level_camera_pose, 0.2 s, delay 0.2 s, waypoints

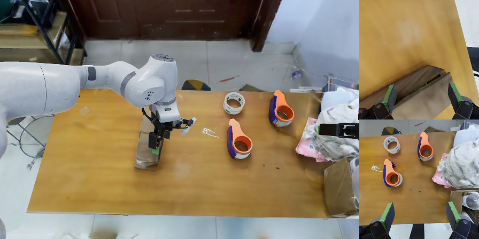R 405 568 273, -1 89 46, 100 3 -3, 87. L -66 847 341, -5 90 -44, -40 -42 -82, 88. Camera 954, 0 88 47, 100 0 0
R601642318499589546600503497087 L483712335495590456460458418088

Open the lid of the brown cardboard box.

R601642318500589546600503495088 L480705335486589458464455418088
